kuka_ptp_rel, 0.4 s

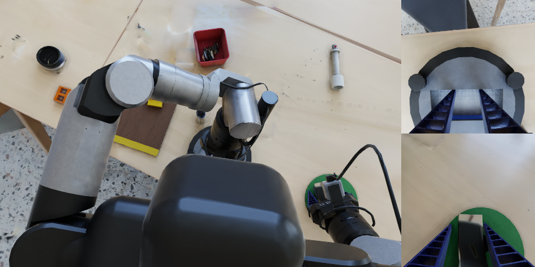R joints -23 -106 96 -141 49 40 20, 187 -325 24, 60 18 -78, 41 -91 10, 56. L joints -105 20 -102 -85 118 67 -147, 223 -25 42, -35 13 -93, 37 93 -1, 40. Camera 92 -1 983, 21 3 -98, 14 -99 0

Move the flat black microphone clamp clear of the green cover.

R: PTP_REL {A1 -0.73, A2 1.23, A3 -0.46, A4 0.88, A5 -2.00, A6 -0.43, A7 -0.97}
R: GRIP(15.8)
